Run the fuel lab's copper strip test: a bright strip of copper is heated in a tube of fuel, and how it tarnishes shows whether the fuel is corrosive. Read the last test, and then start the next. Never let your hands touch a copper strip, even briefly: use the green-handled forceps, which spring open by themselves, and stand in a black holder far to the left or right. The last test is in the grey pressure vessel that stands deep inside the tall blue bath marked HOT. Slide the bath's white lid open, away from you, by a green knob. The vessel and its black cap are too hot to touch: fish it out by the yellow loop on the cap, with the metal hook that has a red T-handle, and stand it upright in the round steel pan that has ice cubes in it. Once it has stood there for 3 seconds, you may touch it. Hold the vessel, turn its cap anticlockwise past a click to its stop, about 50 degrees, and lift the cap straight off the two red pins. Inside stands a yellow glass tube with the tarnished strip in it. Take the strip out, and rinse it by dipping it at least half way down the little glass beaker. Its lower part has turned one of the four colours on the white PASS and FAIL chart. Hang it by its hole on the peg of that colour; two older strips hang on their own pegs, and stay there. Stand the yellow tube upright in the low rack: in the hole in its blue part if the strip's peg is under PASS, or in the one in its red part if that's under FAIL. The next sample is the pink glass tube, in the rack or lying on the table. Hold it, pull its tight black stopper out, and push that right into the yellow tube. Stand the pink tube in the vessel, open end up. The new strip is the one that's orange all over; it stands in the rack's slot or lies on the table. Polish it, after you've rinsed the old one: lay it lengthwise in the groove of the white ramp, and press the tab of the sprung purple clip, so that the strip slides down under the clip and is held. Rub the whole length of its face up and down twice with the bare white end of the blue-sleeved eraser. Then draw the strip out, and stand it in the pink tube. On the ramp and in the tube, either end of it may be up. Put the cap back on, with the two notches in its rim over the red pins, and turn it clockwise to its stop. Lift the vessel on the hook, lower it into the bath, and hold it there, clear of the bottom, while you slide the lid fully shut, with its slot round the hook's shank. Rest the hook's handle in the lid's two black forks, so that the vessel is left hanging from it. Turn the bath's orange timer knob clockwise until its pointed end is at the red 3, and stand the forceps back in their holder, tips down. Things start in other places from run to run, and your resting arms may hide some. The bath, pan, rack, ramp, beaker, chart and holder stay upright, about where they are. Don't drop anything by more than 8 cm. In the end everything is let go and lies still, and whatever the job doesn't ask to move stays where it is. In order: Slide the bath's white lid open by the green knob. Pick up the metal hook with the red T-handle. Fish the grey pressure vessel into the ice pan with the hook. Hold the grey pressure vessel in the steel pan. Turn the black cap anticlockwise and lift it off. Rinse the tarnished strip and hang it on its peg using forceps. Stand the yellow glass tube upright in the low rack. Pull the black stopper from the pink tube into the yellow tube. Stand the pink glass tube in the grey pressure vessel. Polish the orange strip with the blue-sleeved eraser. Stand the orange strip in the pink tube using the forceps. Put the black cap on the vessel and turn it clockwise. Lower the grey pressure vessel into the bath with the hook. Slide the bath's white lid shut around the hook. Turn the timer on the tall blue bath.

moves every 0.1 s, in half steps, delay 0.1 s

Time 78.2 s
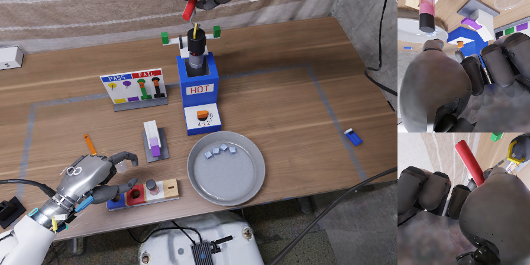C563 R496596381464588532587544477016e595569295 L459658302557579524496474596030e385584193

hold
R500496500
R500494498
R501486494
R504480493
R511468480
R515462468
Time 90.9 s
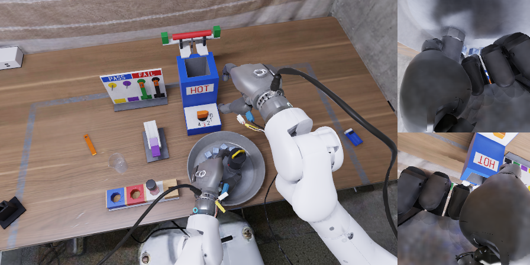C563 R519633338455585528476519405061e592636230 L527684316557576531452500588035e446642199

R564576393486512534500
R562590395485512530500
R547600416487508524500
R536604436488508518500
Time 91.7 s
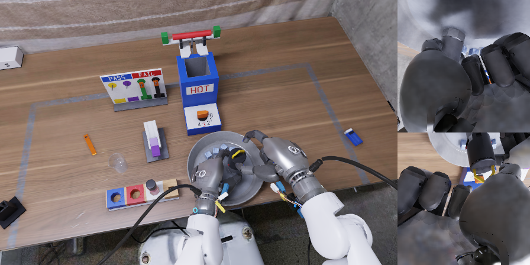C563 R530660314434571524466500406061e601626187 L527684316557576531452500588035e446642199

hold
hold
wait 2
R495516505500504500500
R488534508500506502500
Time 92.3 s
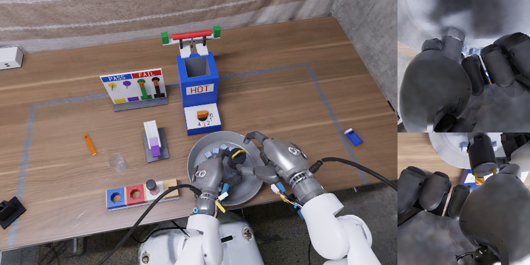C563 R531661315435571525465501407061e600627187 L527684316557576531452500588035e446642199

R483540504
R483534502
R487520501
R492512500
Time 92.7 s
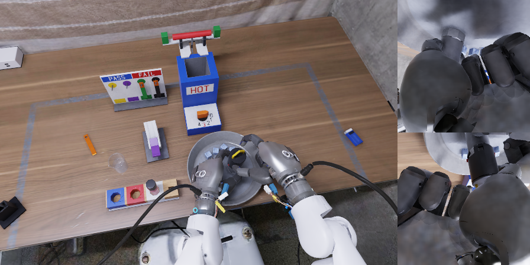C563 R528667316434571526463499407061e598628187 L527684316557576531452500588035e446642199

R496504501500500500470
R496502501500500500470
R496500501500500500488
R498500500500500500492
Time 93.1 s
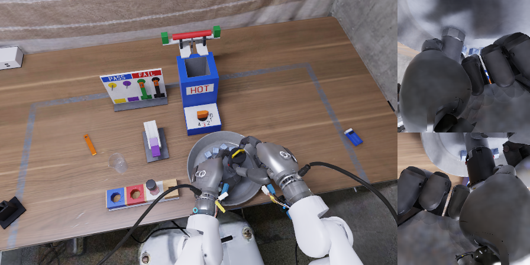C563 R528668316434571526463500407044e598628188 L527684316557576531452500587035e446642199

R498500500500500500492
R498500500500500500492
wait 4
R500500500500478500490
R500500502500458500490
R507500504503448497490
R505500503503446497490 L504500499
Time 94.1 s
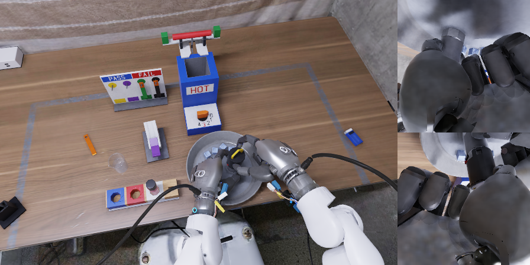C563 R527668316429570511484499401044e607625196 L526684316557576532451500587035e446642199

R505500503501446496490 L504500499
R505500503501446496490 L504500499
R505500503503446497490 L504500499
R503502503502446498490
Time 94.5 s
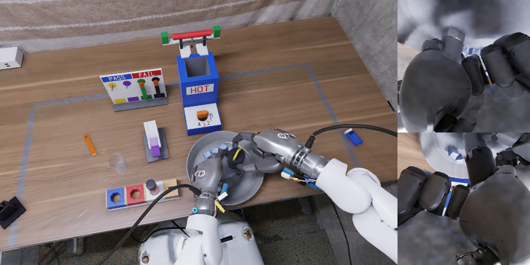C563 R528668316431570485521500402044e617621214 L527684316557576531452500587035e446642199

R501502504500446498490
R499502504500446498490
R500504502500466498490
R500504502500488498490
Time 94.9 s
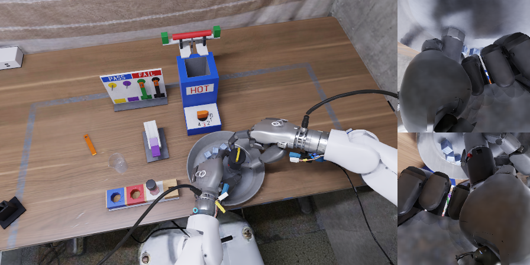C563 R528667317439571464551500414044e620617232 L527684316557576531452500588035e446642199

hold
hold
hold
R498488498
R498474500
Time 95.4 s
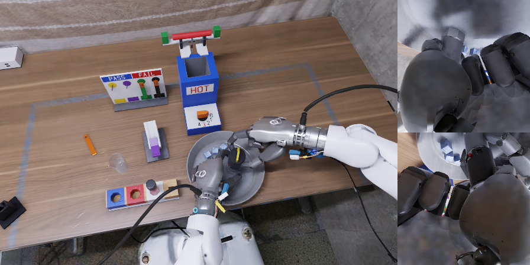C563 R528668317440571463552500414044e620616235 L527684316557576531452500588035e446642199

R498442500
R498418500
R500428500
R502448500
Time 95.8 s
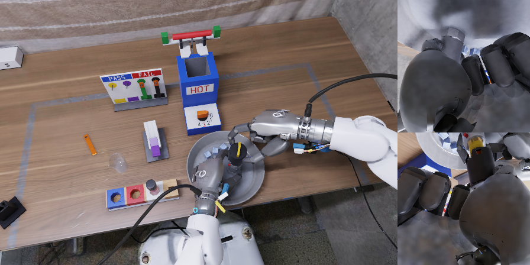C563 R527655317439571463552500414044e622613235 L527684316557576531452500588035e446642199

R502474498
R502488500
hold
hold
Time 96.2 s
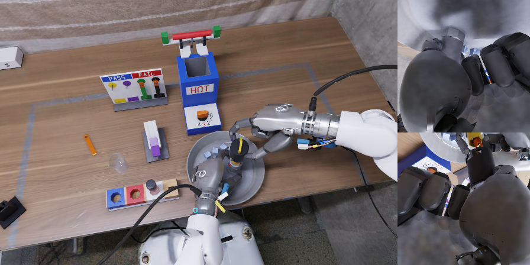C563 R528652317440571463552500414044e624611234 L527684316557576531452500588035e447642198

R506486499 L497500503500490500490
R512474501500502500490 L497500505500480500490
R545474510502506500490 L496500507500468500490
R575480514502508500490 L496500507500460500490
R606506523500514498490 L499502506498462500490
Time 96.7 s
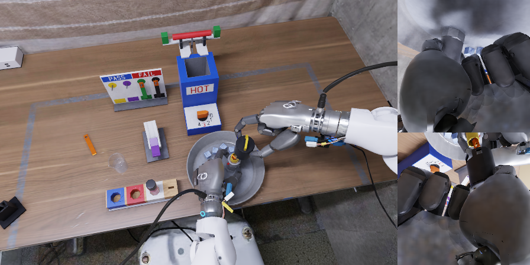C563 R533648317438570465550500414044e625610232 L526684317551576541438500578035e456642197

R621526526500516498490 L499502506498466500490
R624546525498520500490 L495500505500480500524
R620554524498520500490 L498502502500494500524
R612564522500520500490 L493500503500498502515
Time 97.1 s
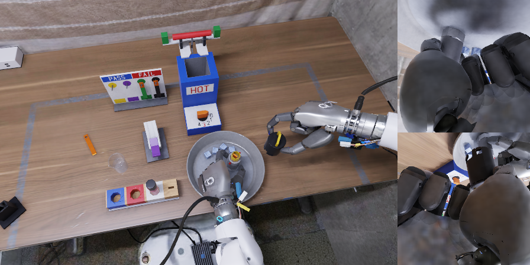C563 R557655322436571472540500408044e626609228 L526684318543576548425501566052e471641195

R608570521500520500490 L495498503
R586574519500516502490 L494488501
R568574517500512502490 L494480499
R539558510500508502490 L486456489
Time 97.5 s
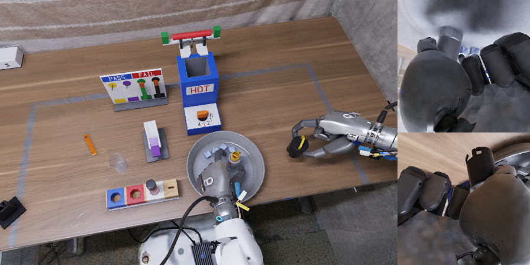C563 R575670325433571479530500405044e624612229 L525683318542577548424501565053e469641195

R517540506 L480438479502502502500
R503532503 L451414463501508513487
R500536502 L428404447499512522487
R498532502 L403412448502516529494e384502507
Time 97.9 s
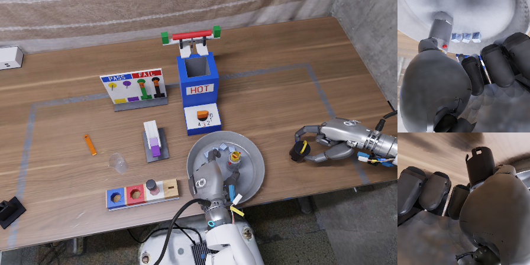C563 R577677326433571480529500404044e622615232 L517672312538580546426496568046e461642195

R497526503 L396428451501522533500e385492483
R499516504 L381460443495524542500
R500510502e505494507 L365466442493524550500e352462464
R498504502500500502523e507490504 L361466451496526554500e355442444
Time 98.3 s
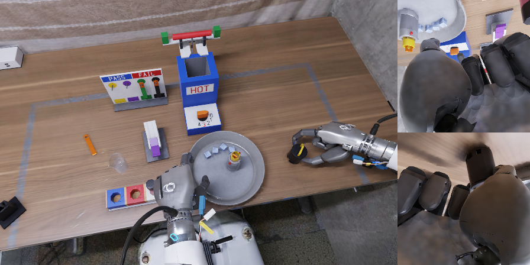C563 R577682326432571480528500404044e620616235 L496660303522588542440479577042e436639195

R500504498498500500523 L362474456495524552500
R500504498500500500515 L365476462496526554500
L366472467500528557500
L366478467499528559500e371336480
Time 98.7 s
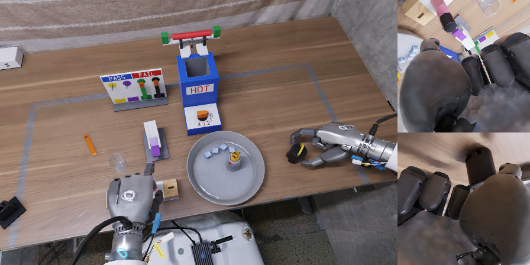C563 R577683326432571480528500404061e621615235 L469657294494593537467463587042e407621187

L368478467499528561500e394314487
L368484467497530561500
L375490471501522564500
Re509490498 L424490481498520536500
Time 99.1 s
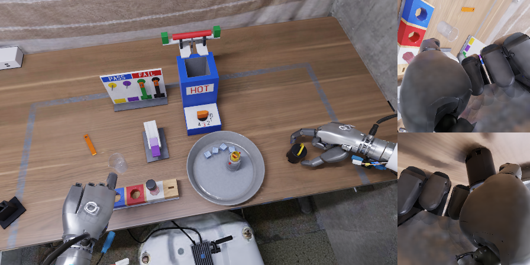C563 R577682326432571480528500404061e621615236 L444655287464585539499458591042e388590184

Re509490498 L399494476497526544500e542430333
R501504494 L350494467495534562500e556420301
R499502496 L287502454492538582500e561402294
L227512439489540600500e561386306
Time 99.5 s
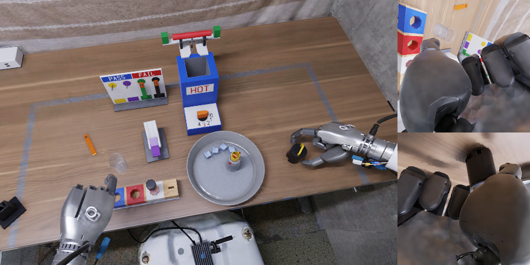C563 R577682326432571480528500404061e621614236 L442653288459578547517455588042e391584171

L183528425484540611500e555380332
L159542412481538617500e545386369
L159554410478532612500e531408413
L190558418480524594500e515444458
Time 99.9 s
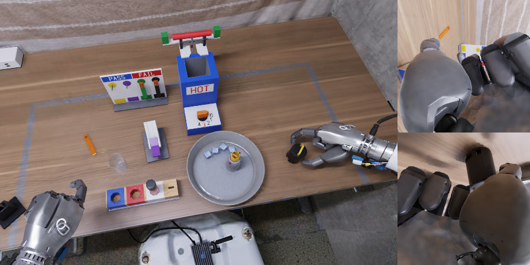C563 R577682326432571480528500404061e622614236 L405657281437549560556476579042e396577156

L281550463488510555500
L376542508497514532500
Re508490500 L419530517500510520500
Re508488500 L444520512499504512500
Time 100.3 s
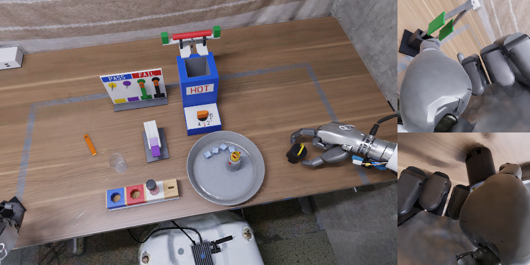C563 R577682326432570481528501404061e622614236 L371667277429533562565499576042e395574156

R500504498 L479506510501502506500
R498502498 L495500505e502510498
L503498503e503508495
L503498503
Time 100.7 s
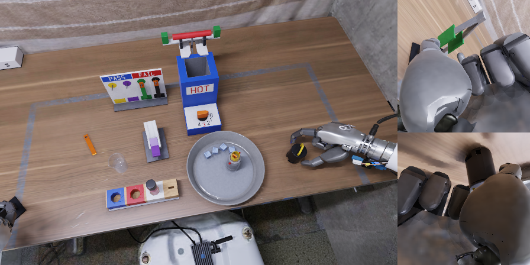C563 R577682326432571480528500404061e622613236 L368668278428531562566501575042e394576159

L505498503
L503498503
L503498503
hold
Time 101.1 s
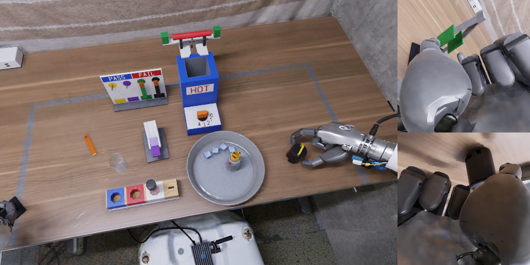C563 R577682326432571480528500404061e623612236 L368668278428531563566501575042e394576158

hold
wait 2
R505484503 L489508514500500498500
R511468506 L478518528
R515462505 L474516525
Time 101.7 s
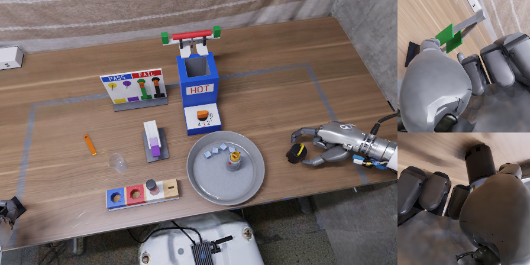C563 R578679327431570480528500404061e624611236 L367669281429531563566499575042e394577160

R518462504 L481510514
R512478501 L489506506498498500482e505516497
R506492499 L493502503500498500482e506514491
L498498502500500498493
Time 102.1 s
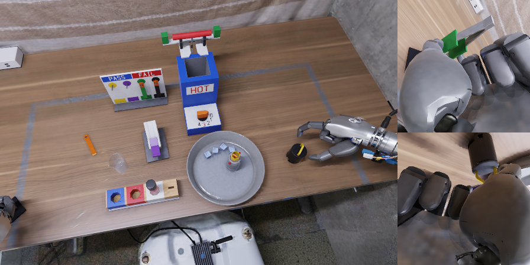C563 R580674327432570480528500404061e626608235 L364670283428531562566500575023e393579163

hold
L494500499
L495500497
L496500499
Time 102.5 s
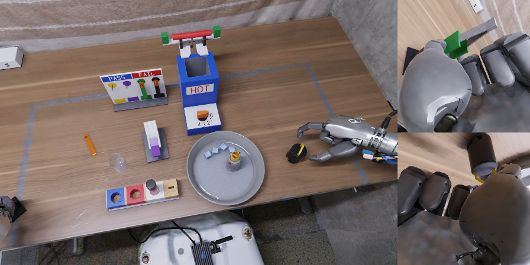C563 R580674327432571480528500404061e626608235 L365670283429532563567500575023e393580163

hold
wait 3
R499488496500500498500 L498484500
R496474489501498496500 L500468500
R470446487508490493477 L502442500
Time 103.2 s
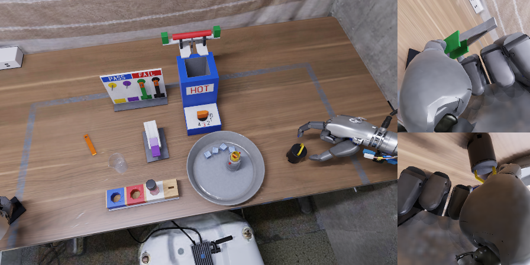C563 R580672326433571480528500404061e627606233 L364668283429532562566500575023e394579161

R445428490512484492477 L503428503
R412422510516478491490 L505428503
R394430524519474488500 L511436505504502501500
R381442540521470486500 L532448505504506501500
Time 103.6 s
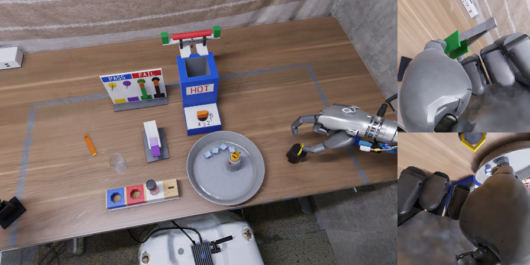C563 R565659328441578479541507409039e629603234 L365655283429532563566499575023e396575155

R377454549523470487500 L548456506503508503500
R377472559521470486500 L591466514505518503500
R375480565521470488500 L623474517507526504500
R389500568519476490500 L643480519507532504500e509508488
